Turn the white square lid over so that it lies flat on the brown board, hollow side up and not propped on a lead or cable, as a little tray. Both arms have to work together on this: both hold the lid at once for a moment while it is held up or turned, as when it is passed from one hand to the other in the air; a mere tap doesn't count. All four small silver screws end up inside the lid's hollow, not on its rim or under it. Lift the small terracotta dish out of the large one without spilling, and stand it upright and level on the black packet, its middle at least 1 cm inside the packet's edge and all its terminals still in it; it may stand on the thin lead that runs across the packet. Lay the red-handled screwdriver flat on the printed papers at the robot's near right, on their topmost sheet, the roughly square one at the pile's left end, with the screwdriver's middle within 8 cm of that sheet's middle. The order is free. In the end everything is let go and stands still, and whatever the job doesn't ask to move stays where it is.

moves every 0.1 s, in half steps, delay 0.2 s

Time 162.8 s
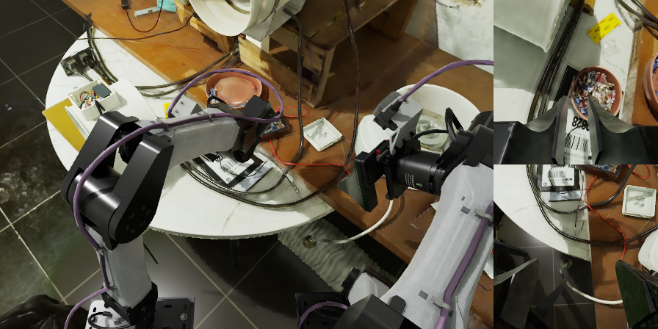C556 R551623334442550564574500567087 L471654376431544557546467582022

hold
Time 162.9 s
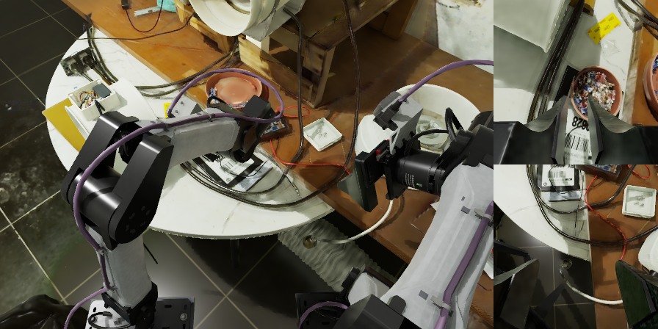C556 R551623334442550564574500567087 L471654376431544557546467582022

done
